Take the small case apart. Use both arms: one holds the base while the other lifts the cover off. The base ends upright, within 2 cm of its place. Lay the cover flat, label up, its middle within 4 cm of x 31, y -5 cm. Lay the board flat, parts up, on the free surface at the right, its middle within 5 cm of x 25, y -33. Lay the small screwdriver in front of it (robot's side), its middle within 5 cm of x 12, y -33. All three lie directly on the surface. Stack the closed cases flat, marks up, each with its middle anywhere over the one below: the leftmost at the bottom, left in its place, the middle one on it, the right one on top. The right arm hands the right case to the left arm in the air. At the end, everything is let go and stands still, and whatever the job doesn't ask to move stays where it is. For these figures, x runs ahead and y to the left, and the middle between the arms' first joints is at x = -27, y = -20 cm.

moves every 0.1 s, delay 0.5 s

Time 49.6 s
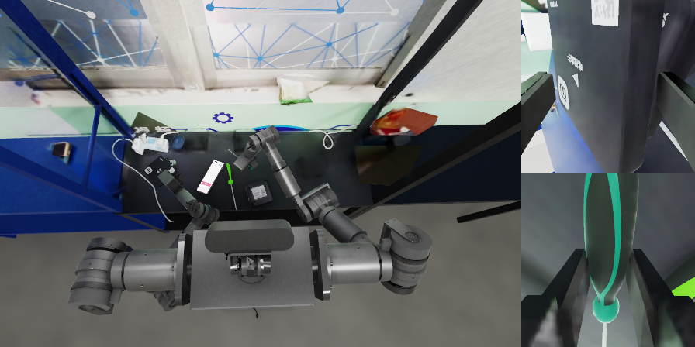C571 R482808369483598513437500423017e545760301 L396795348440554559538584462051e405787242

R556506473501501499500e524524467 L559504494485519492500
R553505472 L560504495484520492500e527496521
R554505474 L561503496485519491500e525495526
R546508479 L557501498486519491500
R539510483 L554502499486519490500
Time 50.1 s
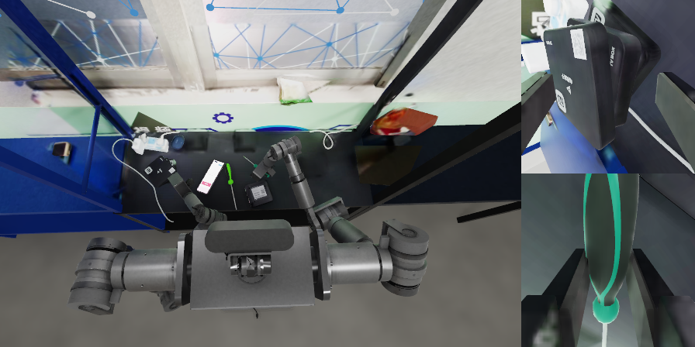C571 R504809359483598513437500422017e557772292 L413791342451563560535577447051e411787244

R525512489 L548503499485518488500
R513515494e504504485 L542502500485517487500e508494536
R505514497e499502488 L540502502485517486500e499495541
R501513497 L534501506487517487500
R500509498 L535502504486516487530
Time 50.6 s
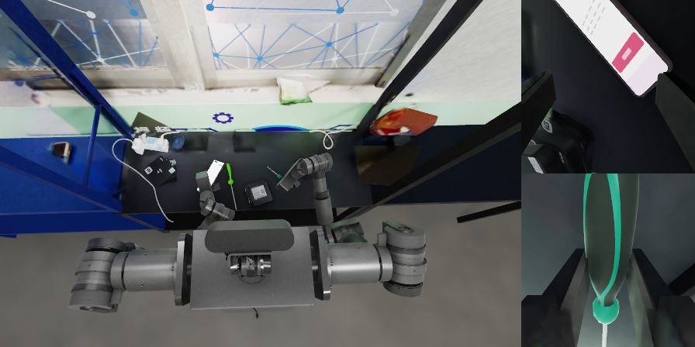C571 R530811347484598514437501423017e571781279 L445795339485586549519551416051e424784254

R500505499 L535502503486516487530e492492539
R500502500500500500520 L534502504486517487511e490492538
R500501500500500500520 L531504505486516488500
R500501500500500500506 L527506503489513489500
L521508502491510492500e487494524
